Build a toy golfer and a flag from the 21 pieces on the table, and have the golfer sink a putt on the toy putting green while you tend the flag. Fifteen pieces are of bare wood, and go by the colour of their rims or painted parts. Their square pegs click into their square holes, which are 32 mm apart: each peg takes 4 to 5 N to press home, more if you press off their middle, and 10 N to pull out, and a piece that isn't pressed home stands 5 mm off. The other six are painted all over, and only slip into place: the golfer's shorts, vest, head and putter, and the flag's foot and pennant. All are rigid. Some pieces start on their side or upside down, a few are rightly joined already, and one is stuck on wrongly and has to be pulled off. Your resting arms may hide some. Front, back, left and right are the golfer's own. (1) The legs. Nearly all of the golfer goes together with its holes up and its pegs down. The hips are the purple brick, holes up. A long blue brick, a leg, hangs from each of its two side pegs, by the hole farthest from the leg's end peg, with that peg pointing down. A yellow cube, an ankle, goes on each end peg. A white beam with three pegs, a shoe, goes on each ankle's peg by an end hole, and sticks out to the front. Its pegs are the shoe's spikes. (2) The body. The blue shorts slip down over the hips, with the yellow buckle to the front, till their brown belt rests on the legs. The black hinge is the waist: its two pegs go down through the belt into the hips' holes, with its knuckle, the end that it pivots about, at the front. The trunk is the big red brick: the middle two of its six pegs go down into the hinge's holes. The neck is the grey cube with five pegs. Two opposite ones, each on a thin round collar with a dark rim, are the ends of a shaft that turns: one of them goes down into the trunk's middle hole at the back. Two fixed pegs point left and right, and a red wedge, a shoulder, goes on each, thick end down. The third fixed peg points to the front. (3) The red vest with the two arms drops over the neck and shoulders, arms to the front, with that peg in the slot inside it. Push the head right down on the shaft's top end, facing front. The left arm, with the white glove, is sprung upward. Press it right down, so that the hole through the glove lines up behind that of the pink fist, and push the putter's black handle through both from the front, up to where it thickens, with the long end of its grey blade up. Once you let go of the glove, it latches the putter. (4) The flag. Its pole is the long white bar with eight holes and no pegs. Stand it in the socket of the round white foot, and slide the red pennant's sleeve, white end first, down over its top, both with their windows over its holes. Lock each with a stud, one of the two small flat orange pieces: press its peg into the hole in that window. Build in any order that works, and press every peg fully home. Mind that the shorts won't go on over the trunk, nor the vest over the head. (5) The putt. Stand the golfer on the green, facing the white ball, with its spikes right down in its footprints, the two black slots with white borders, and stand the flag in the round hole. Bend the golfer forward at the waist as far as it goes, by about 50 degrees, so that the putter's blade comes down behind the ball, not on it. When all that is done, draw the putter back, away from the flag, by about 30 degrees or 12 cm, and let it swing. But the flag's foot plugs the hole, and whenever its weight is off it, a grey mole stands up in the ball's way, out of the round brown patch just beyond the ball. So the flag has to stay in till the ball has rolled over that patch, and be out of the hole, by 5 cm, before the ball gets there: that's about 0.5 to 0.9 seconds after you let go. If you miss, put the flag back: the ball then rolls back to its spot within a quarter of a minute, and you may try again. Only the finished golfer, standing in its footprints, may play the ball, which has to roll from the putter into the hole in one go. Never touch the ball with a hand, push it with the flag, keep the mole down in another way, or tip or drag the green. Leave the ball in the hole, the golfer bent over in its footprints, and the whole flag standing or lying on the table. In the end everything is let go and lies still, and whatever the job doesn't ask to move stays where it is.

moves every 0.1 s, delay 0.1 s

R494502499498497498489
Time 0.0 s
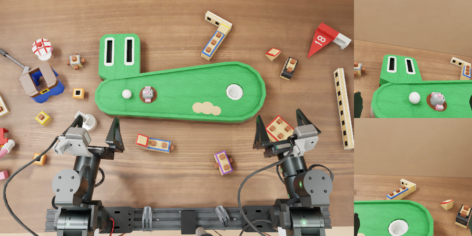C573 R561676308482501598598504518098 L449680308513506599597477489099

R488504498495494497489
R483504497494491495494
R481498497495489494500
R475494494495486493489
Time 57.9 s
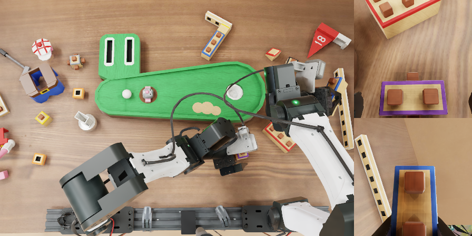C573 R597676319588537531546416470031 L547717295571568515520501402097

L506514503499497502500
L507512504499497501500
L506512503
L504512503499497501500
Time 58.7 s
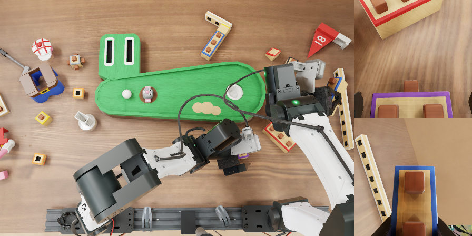C573 R597676319588537531546416470031 L549720296571569515521501402097

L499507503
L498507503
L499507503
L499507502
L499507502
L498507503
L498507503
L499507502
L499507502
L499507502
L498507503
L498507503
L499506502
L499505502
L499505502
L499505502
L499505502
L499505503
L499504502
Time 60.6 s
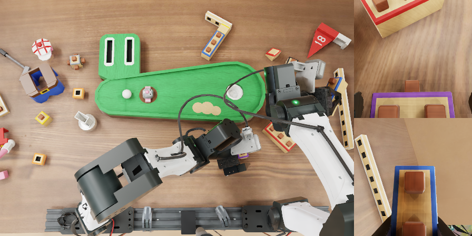C573 R597676319588537531546416470031 L549721296570569516522500402097

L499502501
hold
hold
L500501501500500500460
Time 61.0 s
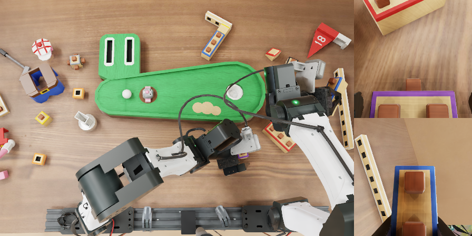C573 R597676319588537531546416470031 L549721296570570516522500402097

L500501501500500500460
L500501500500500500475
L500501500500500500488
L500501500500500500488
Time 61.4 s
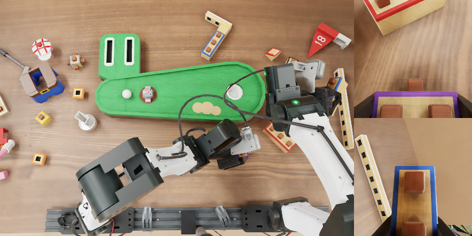C573 R597676319588537531546416470031 L549721296570569516522500402064

L500501500500500500488
R492501500499500507490 L501488501
R484501501498500515490 L503474502501500499490
R475498506501501522490 L494467500503500500490
R469494511507502527490 L485460497506499499490
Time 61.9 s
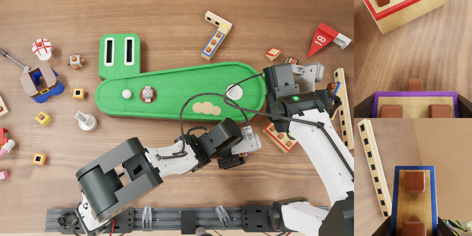C573 R596677317585546525552417478031 L548720296568572515522499403064

R467496511507502528490 L480453498512497495490
R467499509506502528490 L473456497515496495490
R471500508505502523490 L474470497513497498490
R470500507503502523490 L472473498514496498490
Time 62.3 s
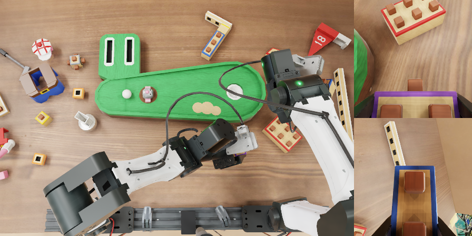C573 R589676319573564525568432474031 L543706296571565526527508404064

R468499506501501525490 L468472498517494498490
R472497506502501521490 L473479498514495499490
R471497506502501522490 L480481505516494498490
R469497505500502524490 L484485511517492498490
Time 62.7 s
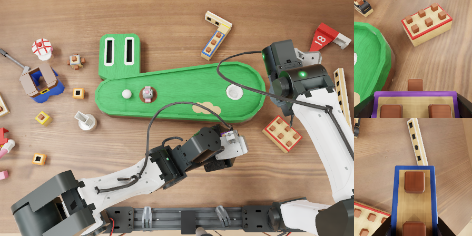C573 R583676319561576523579445473031 L537697297573557539533521408064

R466497505500502528490 L488496516518490500490
R465496505500502530490 L495501522518489501490
R462497504500502530490 L501499527518487500490
R462496504499502530490 L503500528517486500490
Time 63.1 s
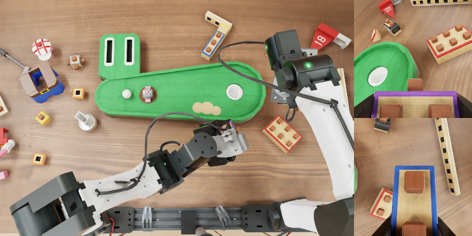C573 R574676320541589520590465473031 L538692304571542556545534418064

R460496504498501531490 L502496527517485499490
R460495503498501531490 L501494526517484498490
R459494503498501531490 L498494524516483498490
R458493502498501531490 L495494522515483498490
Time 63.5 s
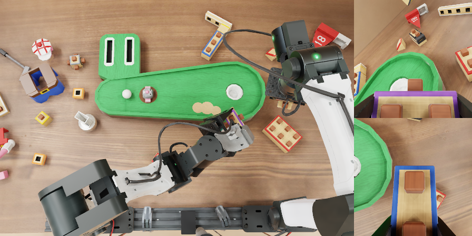C573 R565676321517597517595488472031 L540691312564526572559544432064

R458492503498501532490 L491496520514482497490
R458490503499501532490 L490497518513481497490
R458490503499501532490 L487500515511481498490
R457489504499501532490 L485501513510481498490
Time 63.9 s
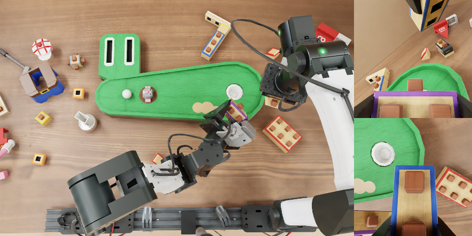C573 R557676321492599514595512470031 L539689318552509585573546450064

R456490504498500532490 L485498512508483498490
R458491501496500531490 L487498510506486499490
R467491499497500525490 L490497506504490500490
R476491499498500518490 L494493505503493500490
